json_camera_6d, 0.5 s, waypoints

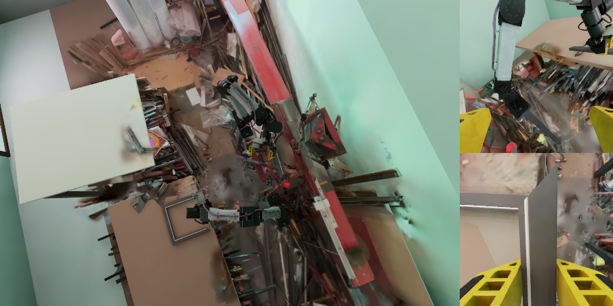R -171 319 1348, -19 -8 98, 91 -39 14, 27. L 166 18 1157, -22 97 10, -87 -24 43, 94. Camera 1397, 0 -18 -98
{"right": {"position": [-0.171, 0.319, 1.348], "rotation": [-0.372, -0.916, -0.149, 0.909, -0.392, 0.141], "gripper": 0.027}, "left": {"position": [0.166, 0.018, 1.157], "rotation": [-0.438, -0.005, -0.899, -0.872, -0.243, 0.426], "gripper": 0.094}}

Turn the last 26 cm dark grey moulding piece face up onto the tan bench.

{"right": {"position": [-0.173, 0.334, 1.394], "rotation": [-0.334, -0.928, -0.164, 0.937, -0.346, 0.047], "gripper": 0.000}, "left": {"position": [0.166, 0.018, 1.157], "rotation": [-0.438, -0.004, -0.899, -0.872, -0.241, 0.426], "gripper": 0.094}}
